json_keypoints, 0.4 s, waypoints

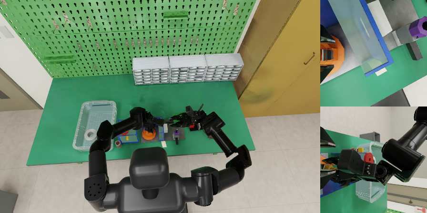R 455 -150 303, 6 93 -37, 100 -7 1, 36. L 496 -16 116, -10 -23 -97, -90 43 0, 34. Camera -109 -39 1425, 53 -3 -85, -8 -100 -1
{"right": {"points": [447.4, -261.2, 348.0, 427.0, -148.3, 303.0, 483.2, -152.0, 303.4]}, "left": {"points": [508.9, 11.1, 232.4, 472.0, -4.3, 116.0, 521.0, -27.7, 116.3]}}

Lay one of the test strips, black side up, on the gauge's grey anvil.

{"right": {"points": [447.3, -261.8, 348.8, 427.6, -148.8, 304.0, 483.0, -152.9, 303.9]}, "left": {"points": [507.4, 9.7, 223.8, 484.3, -14.4, 107.9, 504.8, -23.9, 108.0]}}
